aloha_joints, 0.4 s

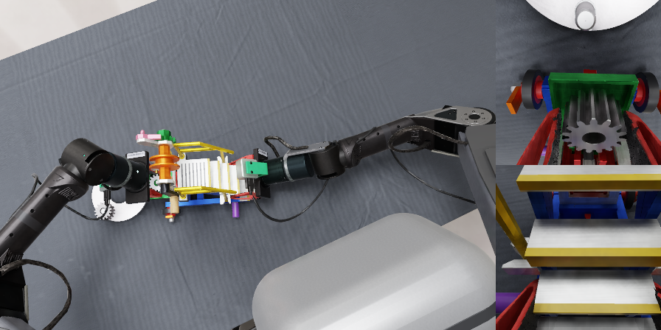R joints 3 146 -66 -67 -28 32, 385 19 50, 32 81 -50, 93 -37 0, 72. L joints -27 143 -86 1 72 -124, 452 187 81, -9 -25 -96, 93 -37 1, 42. Camera 217 68 923, 21 -10 -97, -44 -90 0
[-0.470, 2.500, -1.507, 0.013, 1.253, -2.171, 0.46, 0.044, 2.552, -1.153, -1.167, -0.489, 0.557, 0.80]

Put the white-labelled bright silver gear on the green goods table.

[-0.457, 2.504, -1.517, 0.018, 1.249, -2.159, 0.00, 0.044, 2.552, -1.153, -1.167, -0.489, 0.557, 0.35]
